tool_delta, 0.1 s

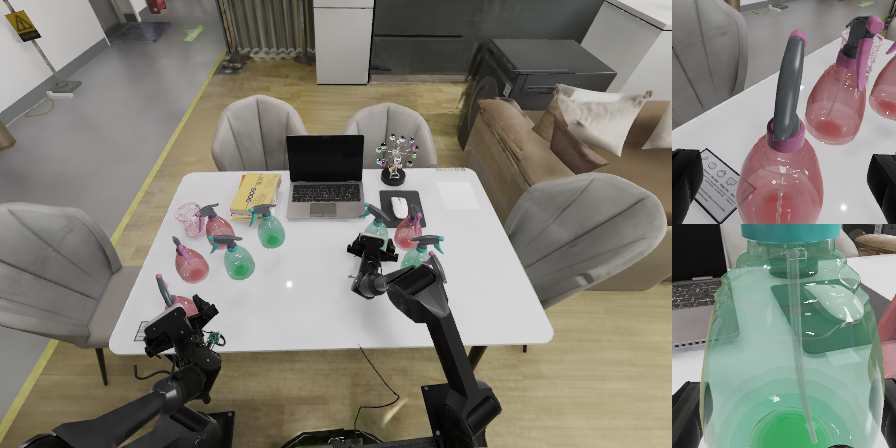R 131 819 643, 23 22 95, 97 0 -24, 81. L -388 714 335, -60 32 73, 77 -2 64, 89. Camera 864, 0 75 66, 100 0 0

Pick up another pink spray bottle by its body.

R500500500500500500487 L498500502500499500501
